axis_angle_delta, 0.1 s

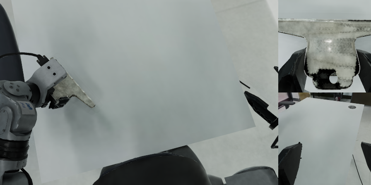R 169 -279 200, 89 38 -26, 39 -92 -2, 80. L 311 161 65, 19 -39 -90, -89 -45 0, 59. Camera 103 8 722, 22 -6 -97, -28 -96 0

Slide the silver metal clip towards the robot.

left position: -0.3 -5.6 0.7; rotation: 0.06 0.08 -0.99 10.1; gripper: 1.8
